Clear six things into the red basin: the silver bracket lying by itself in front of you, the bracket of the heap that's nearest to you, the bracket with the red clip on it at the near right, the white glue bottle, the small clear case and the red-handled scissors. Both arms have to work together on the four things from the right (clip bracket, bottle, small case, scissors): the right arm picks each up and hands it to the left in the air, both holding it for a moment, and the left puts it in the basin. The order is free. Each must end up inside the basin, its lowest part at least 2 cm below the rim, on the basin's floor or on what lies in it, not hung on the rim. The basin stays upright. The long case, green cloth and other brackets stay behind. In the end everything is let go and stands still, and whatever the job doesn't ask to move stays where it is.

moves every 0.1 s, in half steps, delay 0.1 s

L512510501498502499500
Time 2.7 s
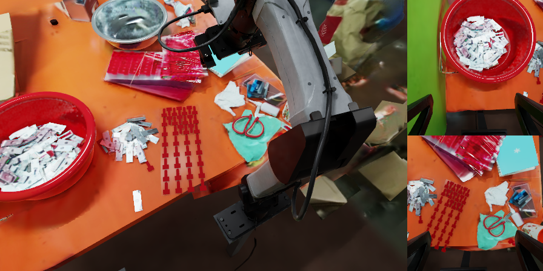C557 R509604375479588542588499548098 L389603305477588541587499550098

L524520504494504498500
L550542507488508497491
L568550507488508497491
L589568507485510496486
L599578509482508497491
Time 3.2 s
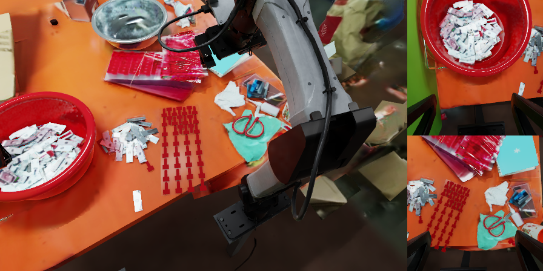C557 R509604375479588542588499548098 L399612307485592535591499542088

L606586513478508496486
L606592515478506496491
L603592516478504496486
L603594516478502496490
L606598521478502496485
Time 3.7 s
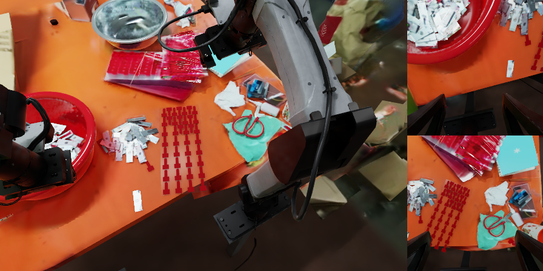C557 R509604375479588542588499548098 L424631308494598519596501527066

L607602524476502496490
L606604523479502494489
L606606523479502494494
L586604518485500494491
L568602516489500493494
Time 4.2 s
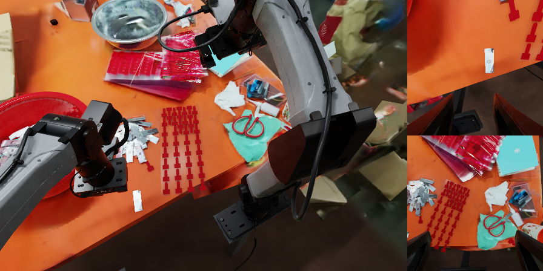C557 R509604375479588542588499548098 L447652311497600501599502516047

L536582511497496495500
L518560511499494496500
L508532508503494497500
L505516505
L502508499
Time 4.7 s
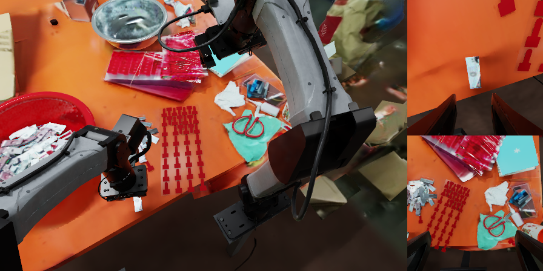C557 R509604375479588542588499548098 L453665313500600499599500516043

L502506494
L500506492
L499506489
L499504489
L498504491
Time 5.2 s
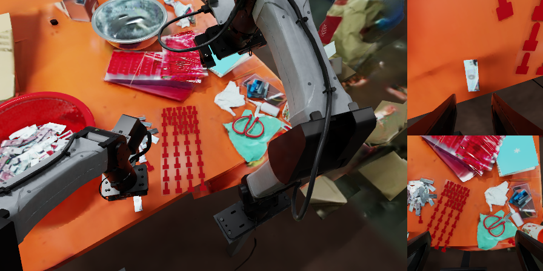C557 R509604375479588542588499548098 L453666314500600500599499517043

L500502494
L500502494
L499502496
L499502496
hold
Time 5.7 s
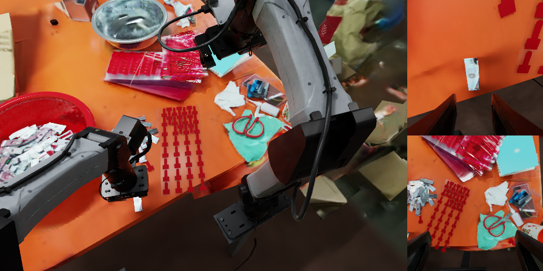C557 R509604375479588542588499548098 L453666313500600499598500518043

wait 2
L497512503500496500500
L496524507500490500500
L497540512500486500500
L498546516502486499500
L499544518504488499500
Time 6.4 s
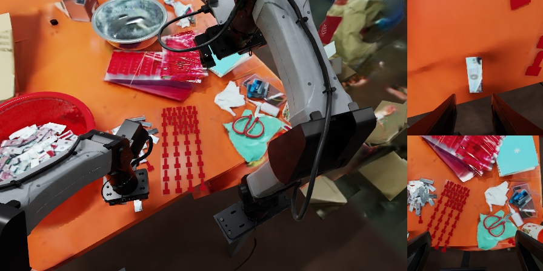C557 R509604375479588542588499548098 L453671312499600495598502520043

L501538521507492498500
L501530521509494498500
L501524521509496496500
L499514518509496498500
L499506518509498498500
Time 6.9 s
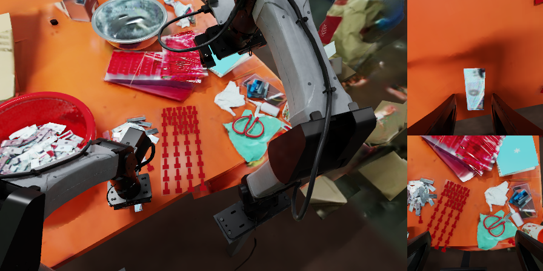C557 R509604375479588542588499548098 L453677312499600495597502523043

L498506516507498498500
L498506516507498498500
L498506516507498498500
L498506516506498500500
L498506516506498500500
L498506516506498500500
L498506516506498500500
L498506516506498500500
L498506516506498500500
L498506516506498500500
L498506516506498500500
L498506516506498500460
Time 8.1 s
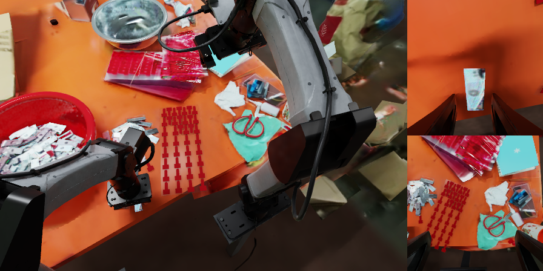C557 R509604375479588542588499548098 L453678312500600495597502524043

L498506516506498500460
L495504511506498502479
L496504509504498501482
L496504507504498501482
L496504509504498501482
L496492507
L498480508
L500446506
L502414507
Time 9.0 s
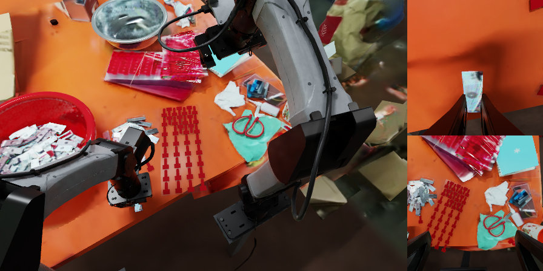C557 R509604375479588542588499548098 L453678313500600496597501524019

L499366510
L496334507
L463334509503498503490
L427348510498496506490
L390382517494496507490
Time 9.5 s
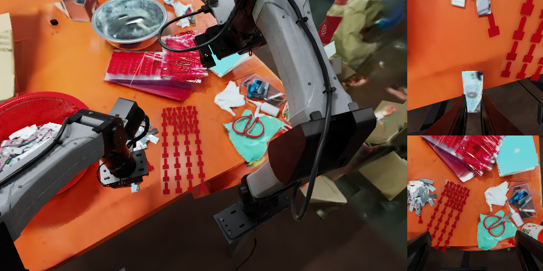C557 R509604375479588542588499548098 L453655320502600503596497527019

L374402523494500507490
L368436530494504507490
L368460538494508507490
L371482545497510505490
L371492553500510506490
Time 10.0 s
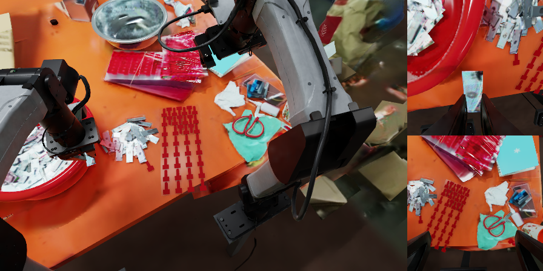C557 R509604375479588542588499548098 L429641329500600504593498537019

L371500558503510505490
L372504562507508506490
L373514566509508506490
L377524567509506504490
L410550553509508504490
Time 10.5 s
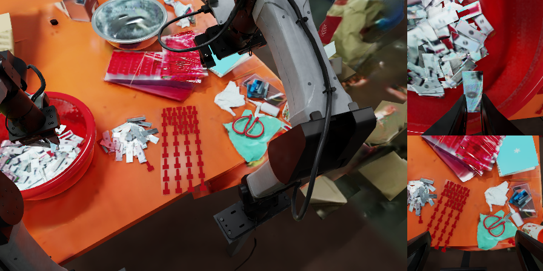C557 R509604375479588542588499548098 L399647342499600504591499540019

L441574538507508504490
L478576521507510504490
L494570517505510503490
L495550517507510504490
L494530521509508504490
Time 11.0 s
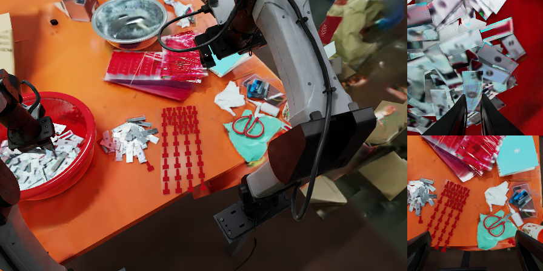C557 R509604375479588542588499548098 L390663345499600504591500540019

L495510519507506504490
L498498516506506502490
L499494510504506501490
L502492507502506501490
L505492505502506501490
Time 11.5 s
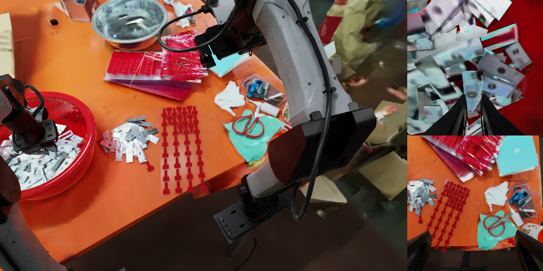C557 R509604375479588542588499548098 L389667347497600507592500540019

L505492505502506501490
L503492503
L501492502
L501492502
L501492502
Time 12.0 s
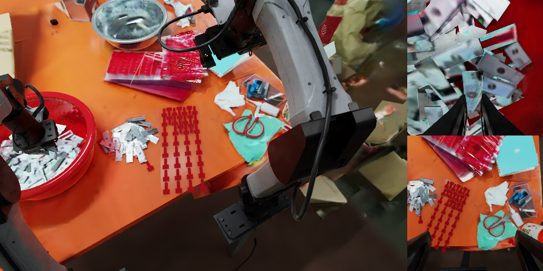C557 R509604375479588542588499548098 L389667347497600507592500538019

L501492502
L501492502
L501492502
L501494502
L499494502
L499494502
L499494502
L499494502
L499494502502500501516
L499496502500500500516
L500496500500500500514
hold
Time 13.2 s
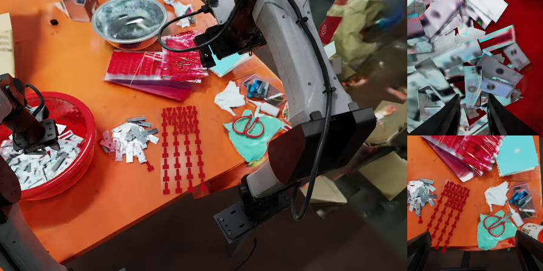C557 R509604375479588542588499548098 L389666348497600507593500538034

hold
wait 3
L501486498
L501472498
L500436500
L499406502
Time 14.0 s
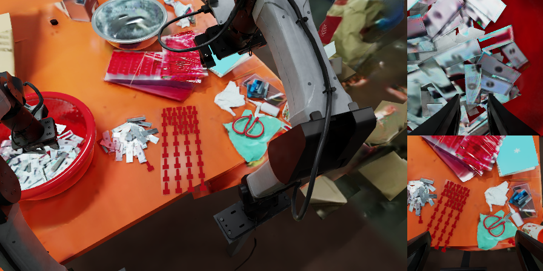C557 R509604375479588542588499548098 L389664348497600507593500538034

L515374498
L534358490
L588392479491502496500
L631434472485502494500
L662484463479502493505
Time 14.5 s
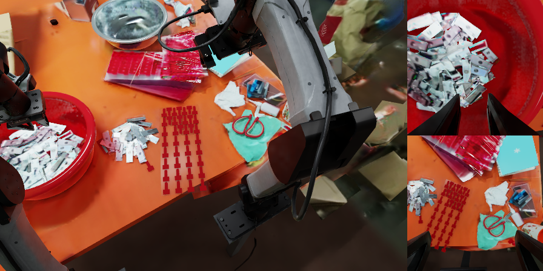C557 R509604375479588542588499548098 L395640352496599512594500535034

L665508468481498493505
L656520472483494495500
L646518480486490498500
L642522485490490499500
L642530485490490499500
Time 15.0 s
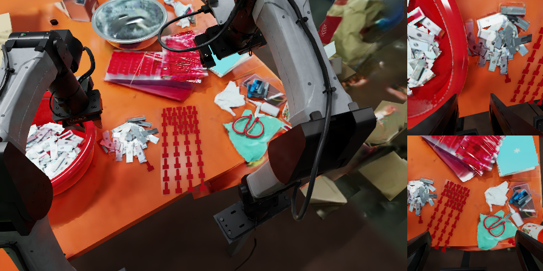C557 R509604375479588542588499548098 L431639349500600504596499526038

L613572486490488499500
L585610491492486500500
L540634496492486500505
L512630509500486500505
L500604523504488499500
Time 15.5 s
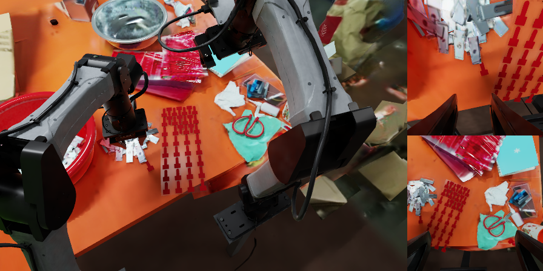C557 R509604375479588542588499548098 L452653343500600496597501526042

L500584523504490499500
L500558523504492499500
L498544514500494500500
L497536505496494501500
L494534498493494502500
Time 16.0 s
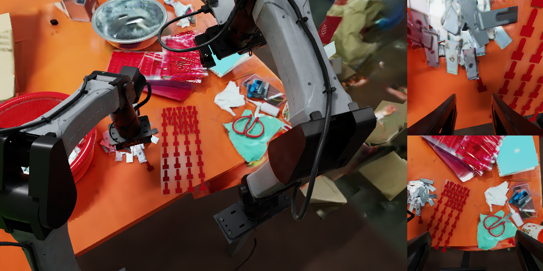C557 R509604375479588542588499548098 L452662346501600501596499528043

L495534497493494502500
L493534496491494502500
L493530494491496502500
L495520495496498501500
L495506497
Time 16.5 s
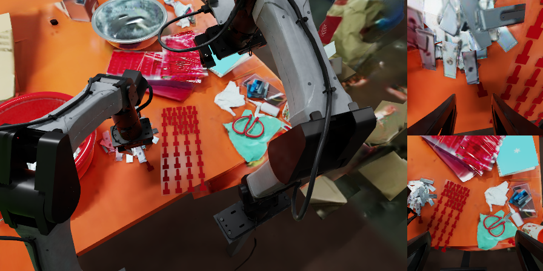C557 R509604375479588542588499548098 L452666346500600499596500530043

L496498499
L497494503
L498494501
L499494502
L500494500
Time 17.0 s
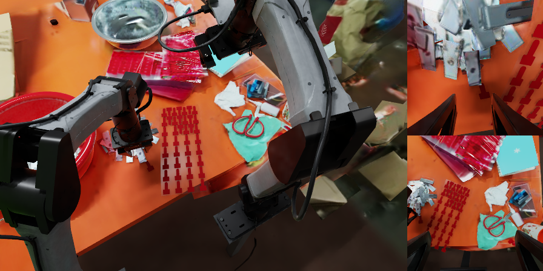C557 R509604375479588542588499548098 L452667346500600498595500530043

L500494500
L500494500
L500494500
L500494500
L500494500
L501506498500496500488
L502518499500492500488
L502534499500490500493
L504544501502488501500
L505548503502492501500
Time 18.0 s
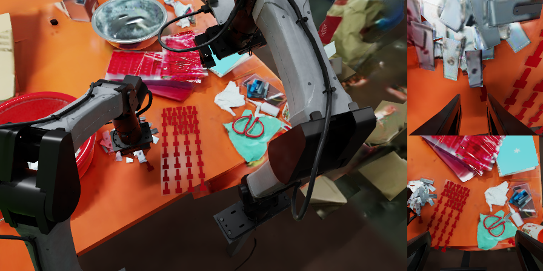C557 R509604375479588542588499548098 L451670345500600497594501533032

L504548507502494501500
L506542510
L504542507
L503538503
L502534499
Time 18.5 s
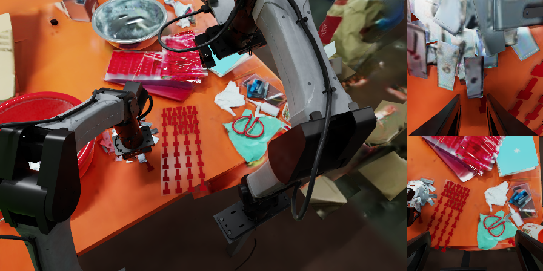C557 R509604375479588542588499548098 L452674346501600501593499536032

L503530497494500500500
L503528497493500502500
L503528495493500502500
L502528494493500502500
L501522496
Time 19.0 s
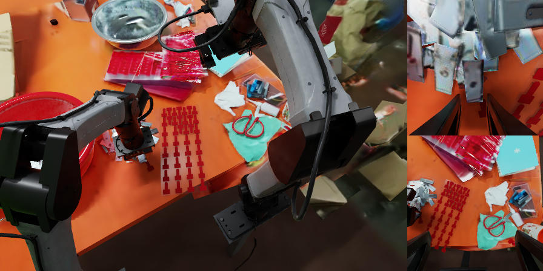C557 R509604375479588542588499548098 L452676346501600500593499536032

L501512498
hold
hold
hold
L500502500500500500469
L500502500500500500469
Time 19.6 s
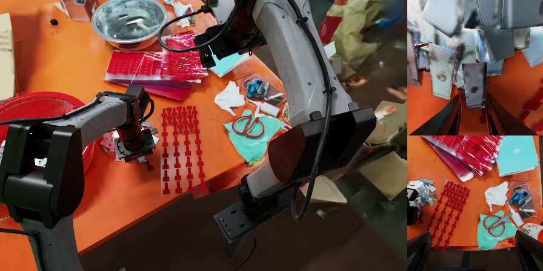C557 R509604375479588542588499548098 L452678346500600498593500537026

L500502500500500500482
L501502498500500500482
L501502498500500500482
L501488498
L502476499
L504440499
L508404500
L504358501
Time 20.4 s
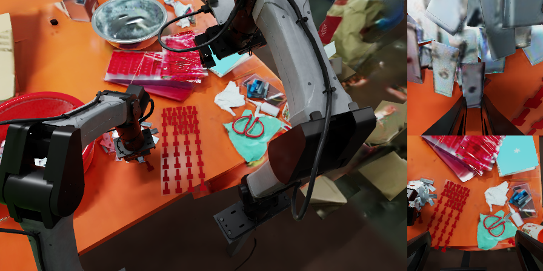C557 R509604375479588542588499548098 L451676345500600497593501537019

L497328497
L456322485504494501490
L420326473504490501490
R506514500497496497500 L378354462501486502490
R512526501495492497500 L353376460499484504490
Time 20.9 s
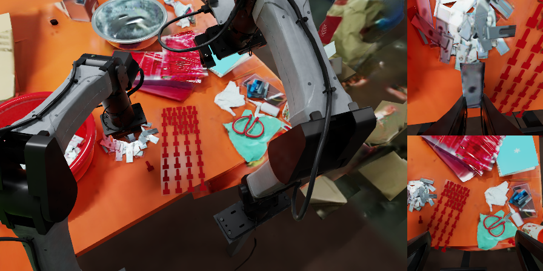C557 R509604375479588542588499548098 L447651349500600501591499541019

R527560501486484490500 L345408460501488504490
R539584502481476487500 L348428463503490505490
R549612502476464481500 L350458465507492504490
R555630504473454478500 L350476472511492505490
R559642505469448477500 L353494478513494505490
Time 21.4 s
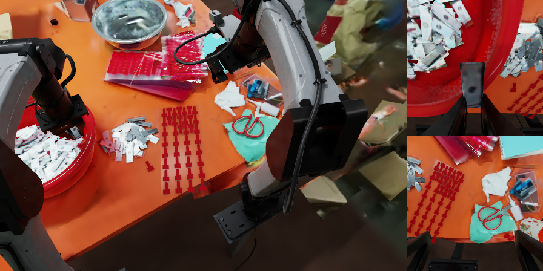C557 R517619375484595528583498555098 L415643344499600498583502556019

R563644506469444477500 L354508483514494508490
R562644508471444478500 L354518491514496508490
R564644506473446476500 L353528495514494508490
R552634505480456480500 L358542498511494507490
R542622505486464484500 L363552502511496507490
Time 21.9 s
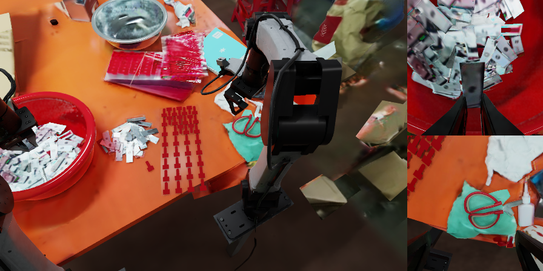C557 R529649376492600502565504576098 L385648339498600502575501566019

R526588505494476490500 L407554509511500507490
R515562506500484494500 L442550516513504507490
R509532504501490496500 L475536518511508507490
R506516500 L491528518509510506490
R505510495 L492512514507508504490
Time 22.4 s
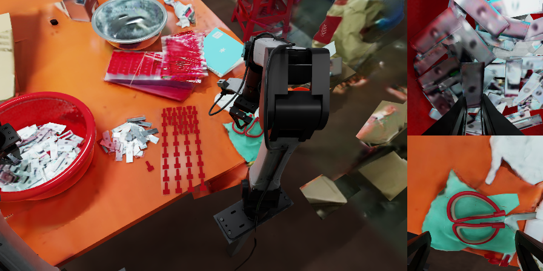C557 R533663377497600499555502583098 L370662337496600503572501569019

R503508488492498500500 L492500514507506504490
R504508485492498500500 L495492513505506503490
R504506485492500500500 L497492510505506503490
R502504484494500500500 L498492508504506501490
R500502485 L498492506504506501490
